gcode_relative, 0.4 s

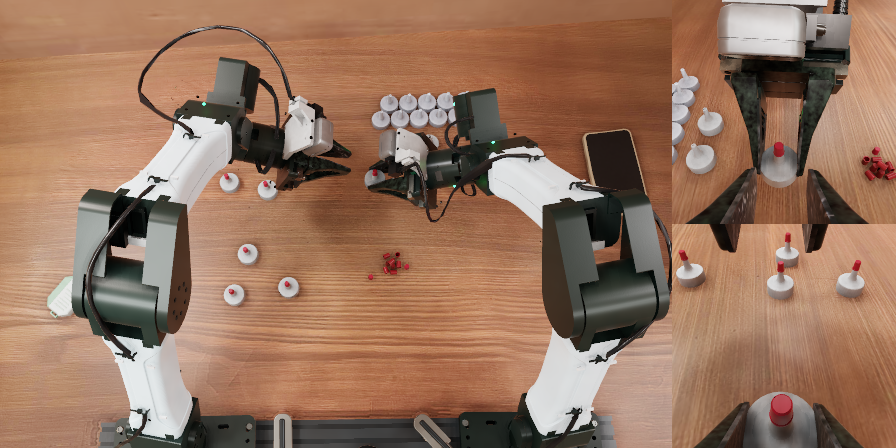R 385 -38 78, 9 87 -49, 100 -10 0, 31. L 386 16 142, -6 -92 -39, -100 6 0, 26. Camera 27 9 911, 32 2 -95, -1 -100 -3

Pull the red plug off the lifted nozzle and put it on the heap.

T1 G91 G1 X-0.4 Y0.2 Z-0.3 A0.0 B0.0 C0.0 S19.6
T2 G91 G1 X-0.2 Y-0.5 Z-0.5 A0.1 B0.2 C0.2 S26.1
